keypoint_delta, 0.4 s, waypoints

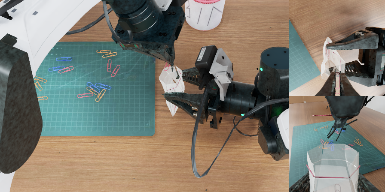R 36 645 389, -92 19 35, 36 2 93, 48. L 20 572 406, 38 93 -4, 86 -36 -37, 7. Camera 715, -3 87 50, 100 3 0

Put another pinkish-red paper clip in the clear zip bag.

R500500500502500505498500495 L506512505495502497503499493
